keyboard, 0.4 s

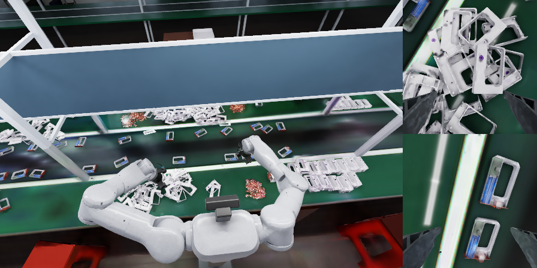R 272 1116 678, -2 97 25, -35 -24 91, 81. L -271 1089 478, 22 96 15, 57 0 -82, 82. Camera 1224, -2 78 62, 100 2 0

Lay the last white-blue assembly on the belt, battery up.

R> a139 f35 s116 k1 q35 l6
